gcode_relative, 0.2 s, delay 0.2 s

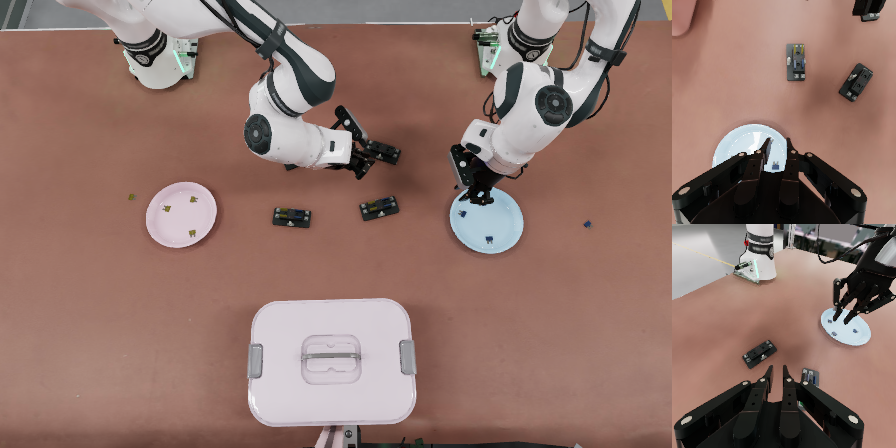R 368 78 126, -28 60 -75, 86 50 8, 18. L 442 310 97, 1 -19 -98, -97 -24 4, 28. Camera 869 28 1034, -35 -3 -94, -1 100 -2

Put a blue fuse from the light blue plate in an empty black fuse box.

T1 G91 G1 X-12.8 Y2.8 Z3.5 A0.4 B-2.8 C1.9 S18.0
T2 G91 G1 X-1.1 Y16.6 Z-12.9 A2.3 B0.2 C0.0 S27.8
